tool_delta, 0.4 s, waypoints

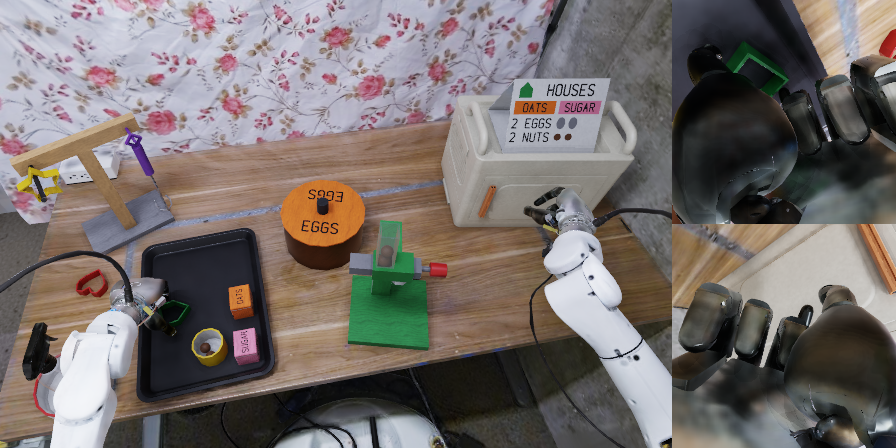R 433 725 604, -34 67 66, -88 1 -47, 15, tips 3 -159 236, 4 -183 237, 9 -149 145, 31 -153 139, 49 -153 126. L -373 864 404, 0 100 0, -44 0 90, 75, tips -42 130 229, -42 219 227, -17 158 128, 3 162 122, 21 171 111. Camera 885, 0 80 61, 100 0 0

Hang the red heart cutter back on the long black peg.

R500500500500500500499t500500500i500500500 L500500480500500500503t500500500i500500500
